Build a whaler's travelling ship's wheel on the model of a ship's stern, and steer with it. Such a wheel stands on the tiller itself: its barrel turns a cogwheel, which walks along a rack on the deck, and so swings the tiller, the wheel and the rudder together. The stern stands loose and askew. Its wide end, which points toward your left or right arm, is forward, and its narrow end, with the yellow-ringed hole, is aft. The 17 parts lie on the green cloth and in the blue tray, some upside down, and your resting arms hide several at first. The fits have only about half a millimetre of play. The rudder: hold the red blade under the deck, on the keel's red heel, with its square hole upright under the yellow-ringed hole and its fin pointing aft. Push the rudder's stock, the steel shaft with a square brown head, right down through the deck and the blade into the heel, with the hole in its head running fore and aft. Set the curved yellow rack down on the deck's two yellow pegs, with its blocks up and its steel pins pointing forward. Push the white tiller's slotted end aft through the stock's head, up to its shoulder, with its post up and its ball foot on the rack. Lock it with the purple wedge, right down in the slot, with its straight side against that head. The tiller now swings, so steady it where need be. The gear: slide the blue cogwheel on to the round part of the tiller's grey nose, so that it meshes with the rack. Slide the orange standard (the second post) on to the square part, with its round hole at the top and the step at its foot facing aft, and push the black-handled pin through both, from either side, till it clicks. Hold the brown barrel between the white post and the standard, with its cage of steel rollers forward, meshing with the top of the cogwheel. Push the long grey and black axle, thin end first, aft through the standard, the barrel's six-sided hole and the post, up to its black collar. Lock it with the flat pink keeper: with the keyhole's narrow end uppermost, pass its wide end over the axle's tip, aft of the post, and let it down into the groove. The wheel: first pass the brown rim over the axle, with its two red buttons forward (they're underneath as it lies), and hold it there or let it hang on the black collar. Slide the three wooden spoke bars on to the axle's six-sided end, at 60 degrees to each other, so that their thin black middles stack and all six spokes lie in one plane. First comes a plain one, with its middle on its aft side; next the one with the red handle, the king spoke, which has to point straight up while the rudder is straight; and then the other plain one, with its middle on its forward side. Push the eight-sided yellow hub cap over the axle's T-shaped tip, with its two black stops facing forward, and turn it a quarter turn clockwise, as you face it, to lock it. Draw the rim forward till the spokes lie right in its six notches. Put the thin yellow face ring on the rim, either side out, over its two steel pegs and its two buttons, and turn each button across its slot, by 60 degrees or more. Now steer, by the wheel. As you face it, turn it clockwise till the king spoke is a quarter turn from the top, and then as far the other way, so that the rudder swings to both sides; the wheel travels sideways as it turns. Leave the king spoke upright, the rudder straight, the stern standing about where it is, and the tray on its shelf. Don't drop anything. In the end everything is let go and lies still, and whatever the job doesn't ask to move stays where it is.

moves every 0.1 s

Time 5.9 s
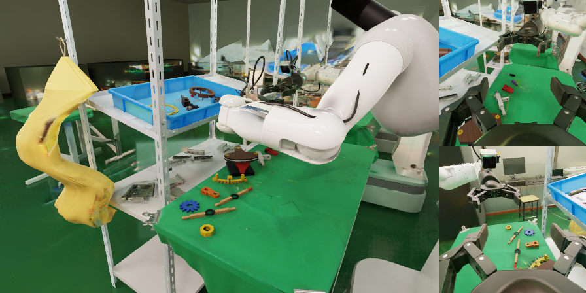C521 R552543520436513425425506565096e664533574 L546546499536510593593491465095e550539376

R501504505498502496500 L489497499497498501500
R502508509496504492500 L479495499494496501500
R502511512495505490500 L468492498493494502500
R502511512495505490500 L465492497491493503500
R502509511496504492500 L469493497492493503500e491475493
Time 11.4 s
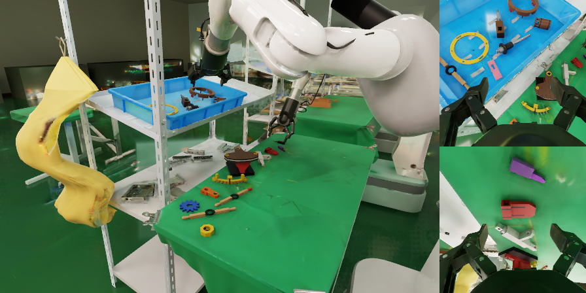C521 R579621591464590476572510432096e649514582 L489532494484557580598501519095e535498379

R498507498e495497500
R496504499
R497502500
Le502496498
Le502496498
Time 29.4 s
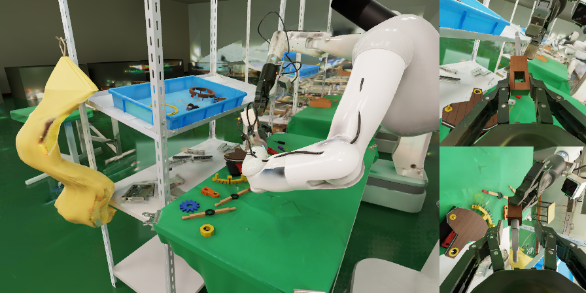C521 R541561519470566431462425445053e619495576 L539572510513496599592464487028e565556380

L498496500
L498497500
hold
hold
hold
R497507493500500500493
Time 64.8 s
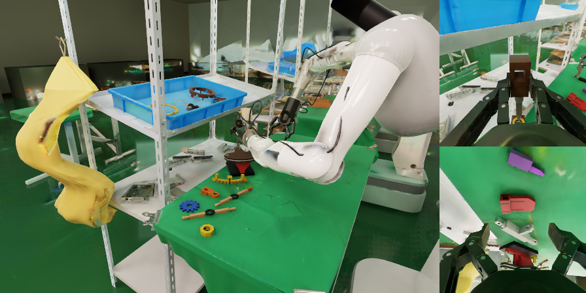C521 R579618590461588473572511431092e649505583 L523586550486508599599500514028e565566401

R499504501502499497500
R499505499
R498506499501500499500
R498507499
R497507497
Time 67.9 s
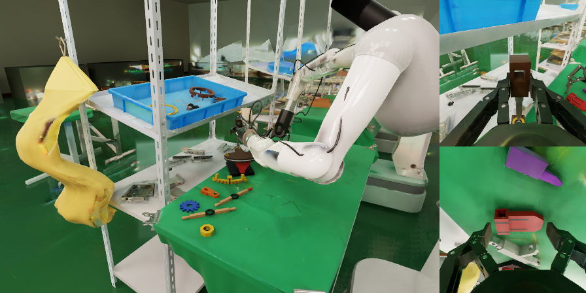C521 R573635587464590475573510432083e638513581 L523586550486508599599500514028e565566401

R500501499499500500473
R500501498500500500480
R500501498500500500488
R502501500500500499488
R502501502500500499488
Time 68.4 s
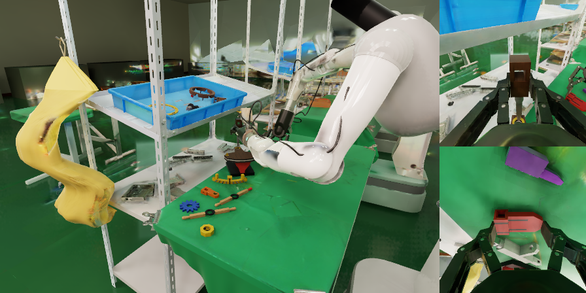C521 R573635587464590475573510432072e638513581 L523586550486508599599500514028e565566401

hold
hold
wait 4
R501489500
R501477500
R496474500502497503490
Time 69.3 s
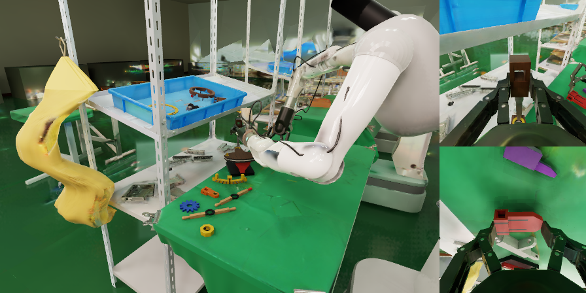C521 R573630586465590474574510433072e640509582 L523586550486508599599500514028e565566401

R494480497503493506490
R493486492504489508490
R490488490505487509490
R488488486505486510490
R487489486506486511490
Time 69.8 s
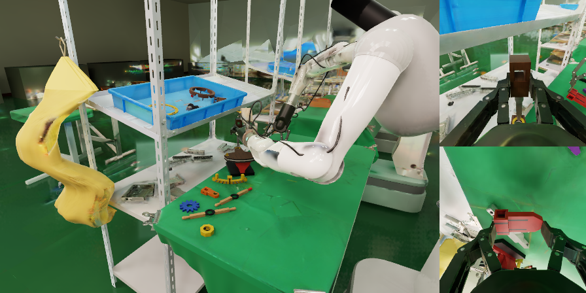C521 R569624579458586473584526453072e648506583 L523586550486508599599500514028e565566401

R487490485506486511490
R488492484506486511490
R486493483507486511490
R486495483507487510490
R485495482508487510490
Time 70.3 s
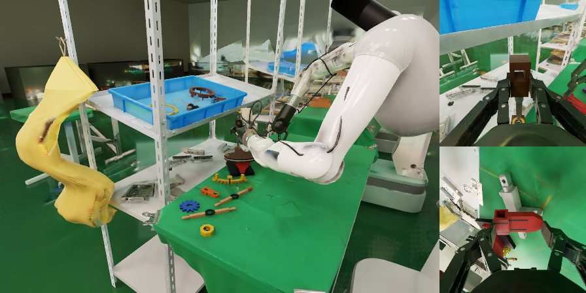C521 R562621570449581471586547480072e655507583 L523586550486508599599500514028e565566401

R486496483508487510490
R486496483508486511490
R485496483508487511490
R485496483508487510490
R486496483509487510490
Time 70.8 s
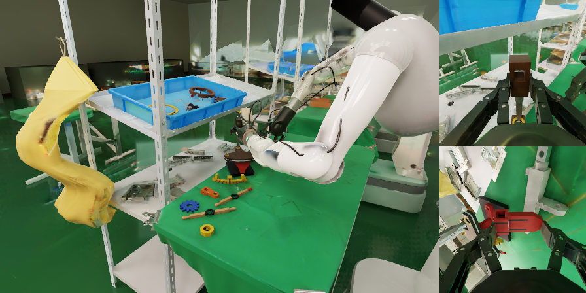C521 R555619561442575469577563510072e658510583 L523586550486508599599500514028e565566401

R486497485509487510490
R486498485509487510490
R486498488509488510490
R487498486509488511490
R488499490510488511490
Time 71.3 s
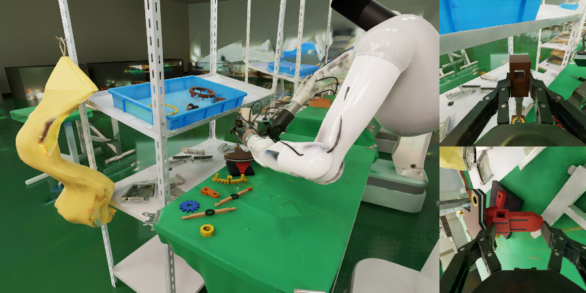C521 R549618554436570468558572539072e660515581 L523586550486508599599500514028e565566401

R488499492510489510490
R488499494511490510490
R490499496512490511490
R491500498512491511490
R491501500512492510490
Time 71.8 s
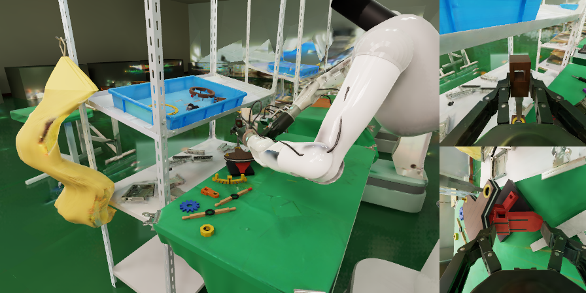C521 R544618552429564470535569564072e663522579 L523586550486508599599500514028e565566401

R491502501512492510490
R491502502513492510490
R491504504513494509490
R491504503514494510490
R492505502514493510490
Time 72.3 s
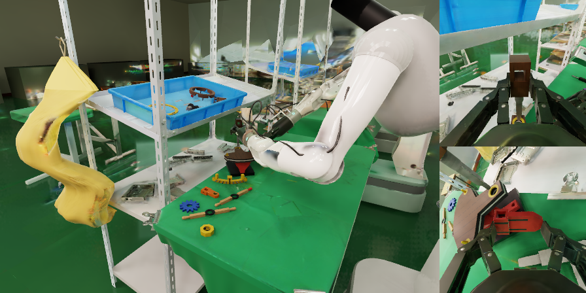C521 R540619553423558475515555582072e667530575 L523586550486508599599500514028e565566401

R493507503514494509490
R493507504514495509490
R494506503515495509490
R494506503515495508490
R494505503515495508490
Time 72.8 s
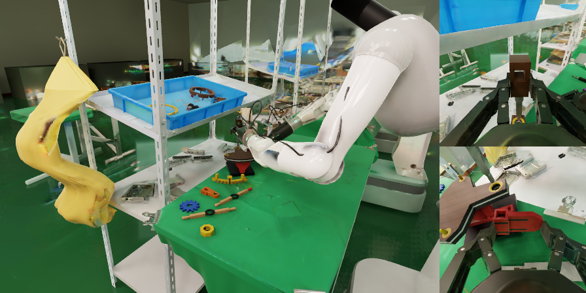C521 R537622555416551482496527596072e672544566 L523586550486508599599500514028e565566401

R494505503515496508490
R495505500514496508490
R496504499513497507490
R497503499511497506490
R495502499506498504490
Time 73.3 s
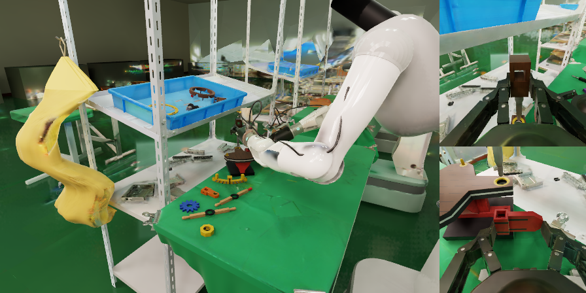C521 R535624555411544488487502599072e674555554 L523586550486508599599500514028e565566401

R493501499
R492500498
R491499499501500501490
R491499500
R494500500
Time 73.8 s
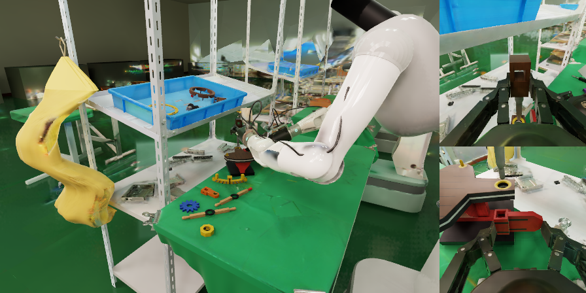C521 R532624554410543488487500599072e672557553 L523586550486508599599500514028e565566401

R497499501
hold
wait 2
R495499500
R492499500
R489499499
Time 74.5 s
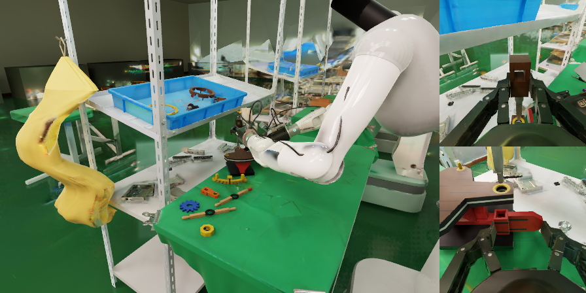C521 R530624554410543488487500599072e670557553 L523586550486508599599500514028e565566401

R489500499
R488500499
R489500499
R491500499
R492500499
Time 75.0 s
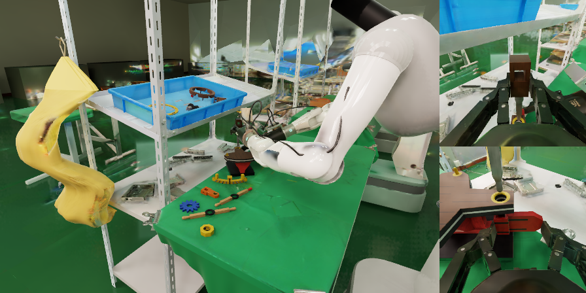C521 R525624554410543488487500599072e666558554 L523586550486508599599500514028e565566401

R492500499
R492499499
R494500500
R496502500
R497503500
